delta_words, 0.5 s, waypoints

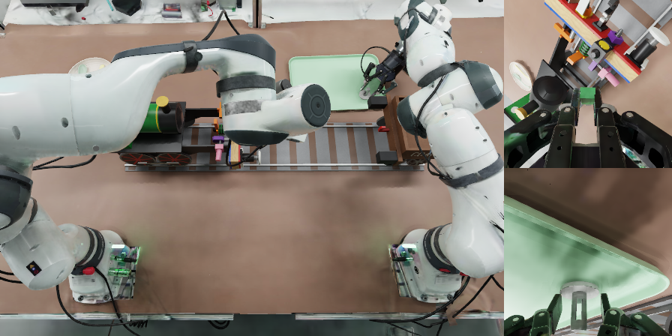R 450 1012 702, -55 71 -44, 62 0 -79, 44. L -37 714 387, -40 85 36, 46 52 -72, 15. Camera 1039, -1 94 35, 100 1 0

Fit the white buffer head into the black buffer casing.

R up 5 tipaway 1 close 1 L left 49 up 16 away 118 tipaway 23 ccw 22 tipright 27 close 15
